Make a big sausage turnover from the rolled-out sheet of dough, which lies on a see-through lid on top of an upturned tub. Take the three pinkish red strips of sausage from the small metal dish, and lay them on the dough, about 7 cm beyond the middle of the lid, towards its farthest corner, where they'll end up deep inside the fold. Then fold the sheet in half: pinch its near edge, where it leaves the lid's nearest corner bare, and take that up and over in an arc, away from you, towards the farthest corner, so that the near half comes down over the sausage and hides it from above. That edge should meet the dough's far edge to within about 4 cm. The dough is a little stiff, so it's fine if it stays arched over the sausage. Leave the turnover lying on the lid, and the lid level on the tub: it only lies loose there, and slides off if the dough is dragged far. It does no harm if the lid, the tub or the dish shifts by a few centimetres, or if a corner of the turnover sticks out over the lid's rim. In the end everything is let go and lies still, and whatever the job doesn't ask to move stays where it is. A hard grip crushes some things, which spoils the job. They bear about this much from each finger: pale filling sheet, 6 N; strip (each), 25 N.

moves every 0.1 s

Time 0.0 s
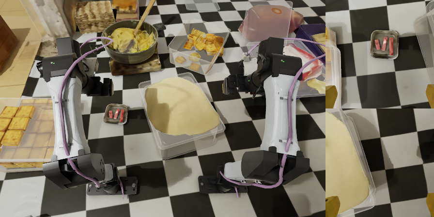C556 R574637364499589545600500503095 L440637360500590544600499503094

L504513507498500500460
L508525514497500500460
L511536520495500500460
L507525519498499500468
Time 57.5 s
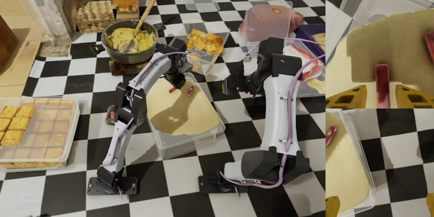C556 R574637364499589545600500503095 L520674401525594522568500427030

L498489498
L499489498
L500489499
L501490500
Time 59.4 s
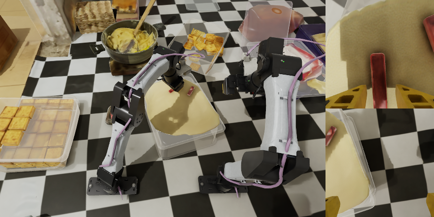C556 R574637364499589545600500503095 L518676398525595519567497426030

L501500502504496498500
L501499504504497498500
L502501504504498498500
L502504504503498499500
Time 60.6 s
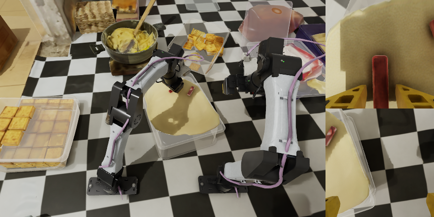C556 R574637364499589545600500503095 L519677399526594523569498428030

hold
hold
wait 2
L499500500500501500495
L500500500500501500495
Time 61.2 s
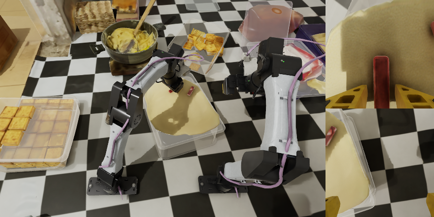C556 R574637364499589545600500503095 L519677399526594523570499428029

L500500500500501500495
L500500499500501500495
L500500499500501500495
L500501499500500500495
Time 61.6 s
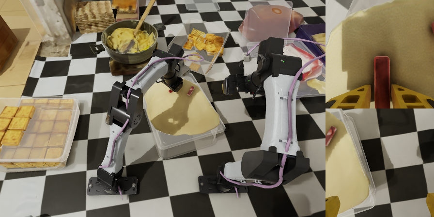C556 R574637364499589545600500503095 L518677399526594524570499429021

L500500499500500500495
L500501500499500500495
L500500500499500500495
L500500500500500500495
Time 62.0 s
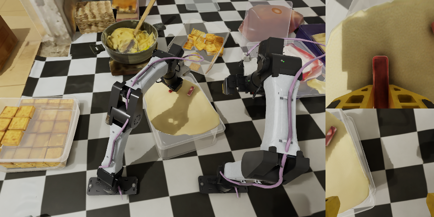C556 R574637364499589545600500503095 L518677399526594524570499429015

L500500499500500500495
L500500500500500500495
L500500500499500500495
L500495500500500500508
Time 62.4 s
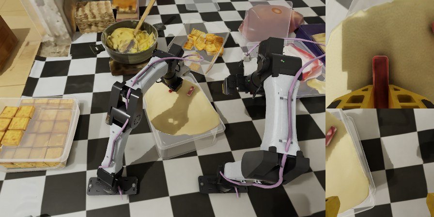C556 R574637364499589545600500503095 L518677399526594524570499429014

L500490500
L507489497500494500500
L514488496500488500500
L519493494500482500500
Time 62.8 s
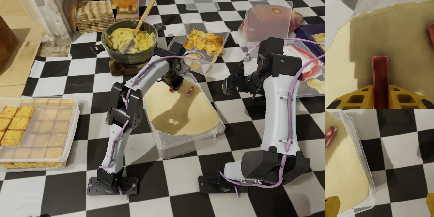C556 R574637364499589545600500503095 L519674398524594526574500433014

L522498492500481499500
L517504494499483500500
L511507498499484500500
L508508501499485500500
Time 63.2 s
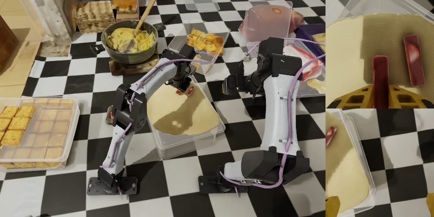C556 R574637364499589545600500503095 L525673395521594529582500443014

L509509502499486500500
L509510503499487500500
L511511501499489500500
L508514501499492500500
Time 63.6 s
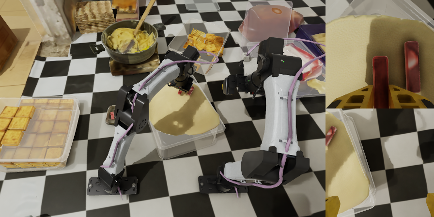C556 R574637364499589545600500503095 L527673394518593531588499452014

L505515503499495500500
L503514504499496501500
L502515504499497501514
L502514504499498501510
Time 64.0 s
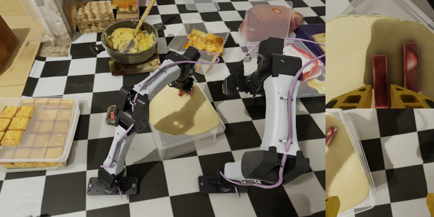C556 R574637364499589545600500503095 L527673395517593532589499454022

L503514503499498501505
L503514503
L503514503
L503514502
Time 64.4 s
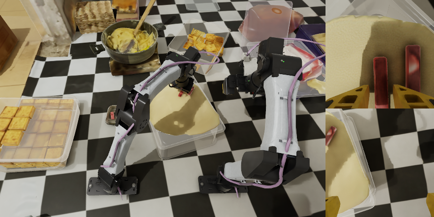C556 R574637364499589545600500503095 L528675395517593532589499455025

L502510501
L501505500
hold
L501498500
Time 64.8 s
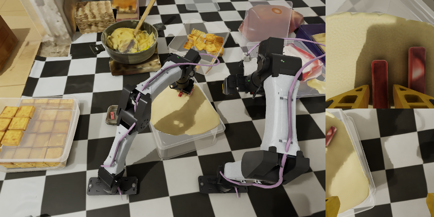C556 R574637364499589545600500503095 L528677395516594531590500456025

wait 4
L498489497
L496480495
L494471493
L494462492
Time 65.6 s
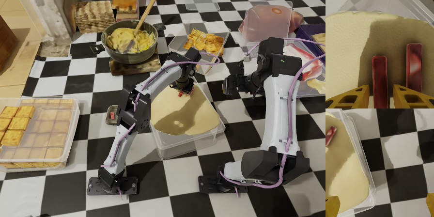C556 R574637364499589545600500503095 L528674395515594530590500456025

L476457491500496500504
L457454489498491501500
L445462487498489501500
L440466489499488500500
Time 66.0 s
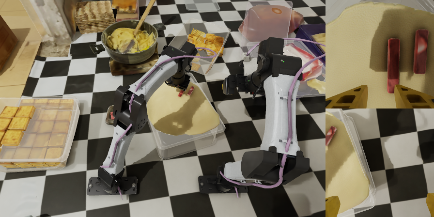C556 R574637364499589545600500503095 L519667392512595529592500461028

L440473490500488499500
L457481492500492499500
L462489493500493499500
L461493493500492499500
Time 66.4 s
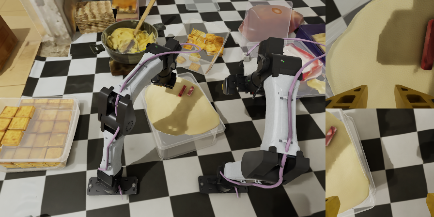C556 R574637364499589545600500503095 L504664389508596527595500470028

L455494491499491499500
L463488495501493498500
L464487496503493497500
L464490495503493497500
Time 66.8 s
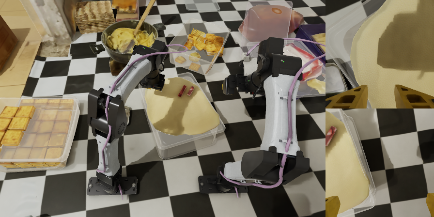C556 R574637364499589545600500503095 L492666387504597526598501480028

L458494492501493497500
L465492496502494497500
L466494496502495497500
L467497495502495497500
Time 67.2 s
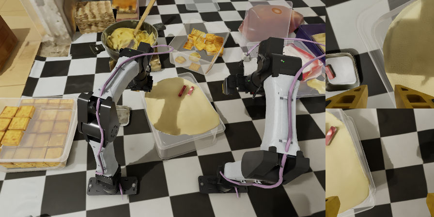C556 R574637364499589545600500503095 L479668386502597525599501489028

L461500493501494497500
L468497495502495498500
L468498496502496498500
L468501495502496498500
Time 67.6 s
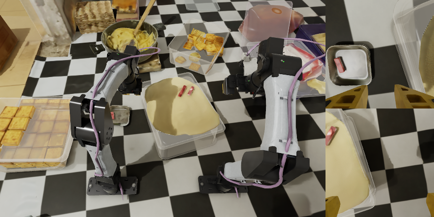C556 R574637364499589545600500503095 L467671384500597523600501498028

L463505493501495498500
L469502495502496498500
L471503496503496498500
L472507497503496498500
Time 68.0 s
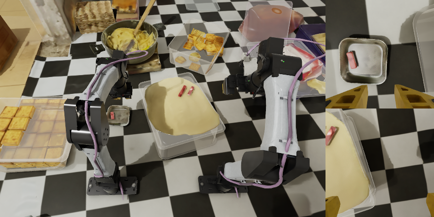C556 R574637364499589545600500503095 L456676382498598520600501506028

L467512495502495498500
L473507497502496498500
L476511498503496498500
L479515499503496498500
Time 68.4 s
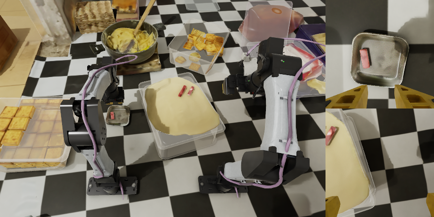C556 R574637364499589545600500503095 L447683380497598518599501514028

L478522498502495498500
L480517500503495499500
L487516503503496499500
L493517504502497499500
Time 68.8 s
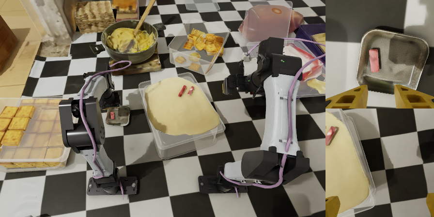C556 R574637364499589545600500503095 L442690378496598518598501520028

L495518503501497499500
L494519502501496499500
L494516501500496499500
L495512501501496499500
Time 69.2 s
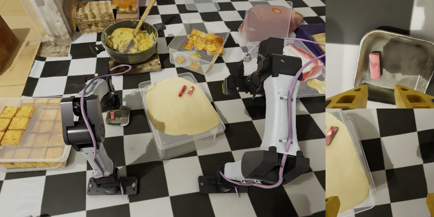C556 R574637364499589545600500503095 L441696379496598518598500522028

L496509501501496499500
L496509500500497499500
L495510499500497499500
L495510499499497499500
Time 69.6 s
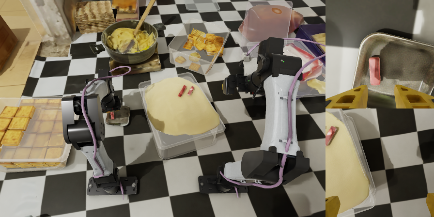C556 R574637364499589545600500503095 L440698379495598519597500524028

L495508498499497499500
L496505499
L497503498
L497502498
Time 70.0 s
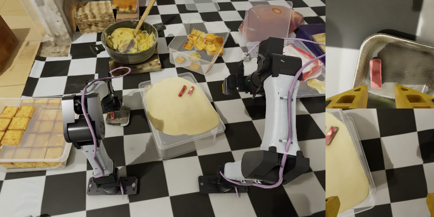C556 R574637364499589545600500503095 L440699380495598519597500525028

L497502497
L497501497
L498501497
L500501497
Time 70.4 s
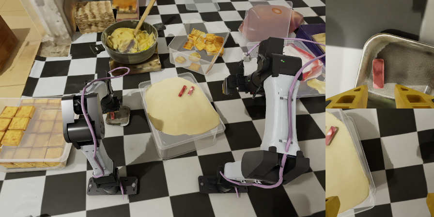C556 R574637364499589545600500503095 L439700379495598518597500526028

L501501498
hold
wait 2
L500508499
L500514499500501500500
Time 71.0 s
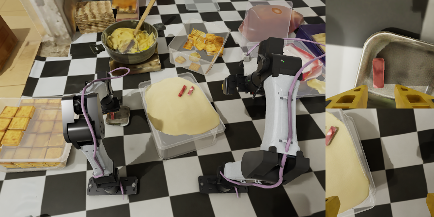C556 R574637364499589545600500503095 L439700379495598518597500526028

L500518499
L499516502
L499509506502502500500
L499506508503502500500
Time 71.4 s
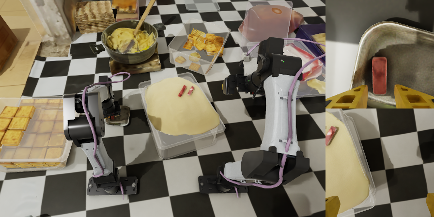C556 R574637364499589545600500503095 L439706377496599515596500526028

L500506507503502500500
L500507506503502500500
L500509504
L500509505
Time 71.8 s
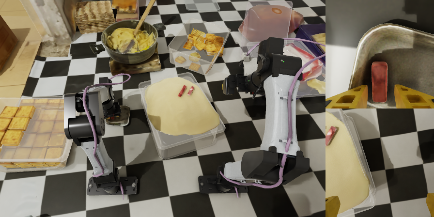C556 R574637364499589545600500503095 L439709377496599516596500526028

L500506505
L500503505
L500501504
L500501503
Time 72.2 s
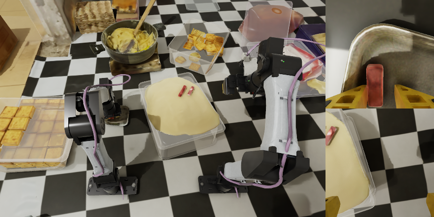C556 R574637364499589545600500503095 L439710378496598517596500526028

L500501503
L500501503
L500501503
hold
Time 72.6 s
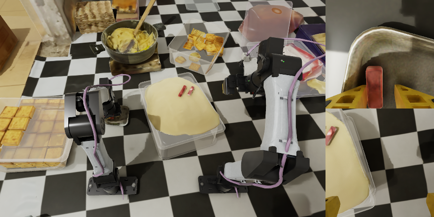C556 R574637364499589545600500503095 L439710378496598518597500525028

hold
hold
hold
hold
L500501499499500500495
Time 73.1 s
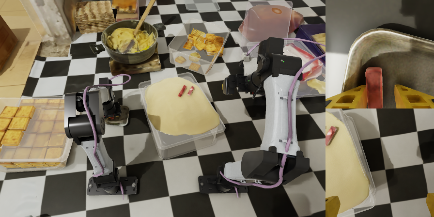C556 R574637364499589545600500503095 L439710379496598519597500525027

L500501499499500500495
L500501499499500500495
L500501498499500500495
L500501499499500500495
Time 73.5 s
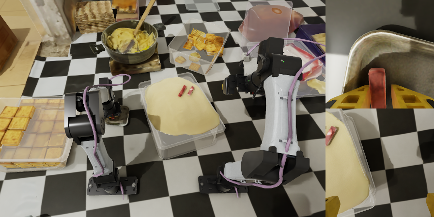C556 R574637364499589545600500503095 L439709379496598519597500525021

L500501498499500500495
L500501498499500500495
L500501498499500500495
L500501498499500500495
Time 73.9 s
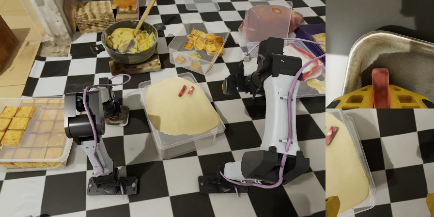C556 R574637364499589545600500503095 L439709379496598519597500525015

L500501498499500500495
L501501498499500500495
L501500498499500500495
L500478498499500500508
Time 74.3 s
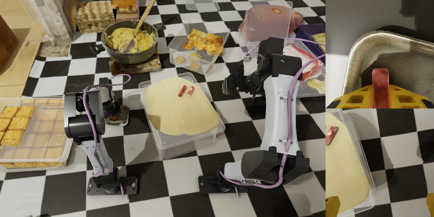C556 R574637364499589545600500503095 L439710379496598519597500525015

L501455498
L500455500
L500460506504500501500
L500472505505500501500
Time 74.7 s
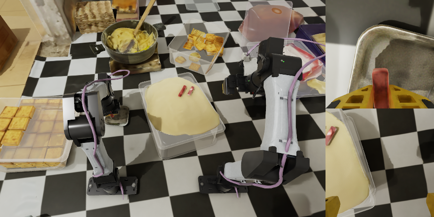C556 R574637364499589545600500503095 L439703378496599514597500525015

L500480504505500501500
L500480507506500501500
L499480510507500501500
L499481510507500501500
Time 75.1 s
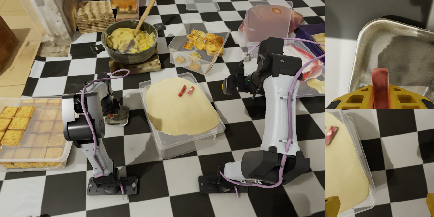C556 R574637364499589545600500503095 L439701377496599514597500525015

L499486509506500501500
L500493505503500500500
L500499502
hold
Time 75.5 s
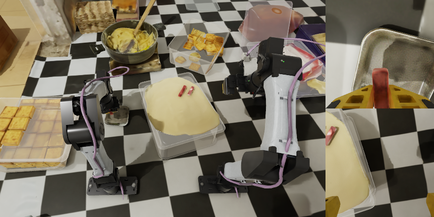C556 R574637364499589545600500503095 L439698378496598518597500525015

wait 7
L505479501501504500500
L509457502502509500500
L522442504502513500500
L533437501502515500500
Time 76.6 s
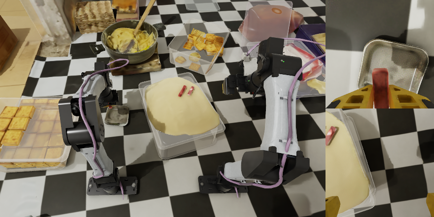C556 R574637364499589545600500503095 L441686383496597523598500518015

L549447497500517499500
L556459493498516499500
L553473491496514499500
L547481493496511499500
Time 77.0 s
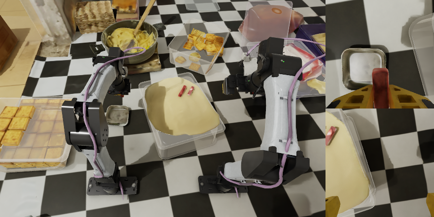C556 R574637364499589545600500503095 L456672386500596527600499501015

L542488495496508500500
L526498495495504500500
L528502497495504500500
L531501498496504501500
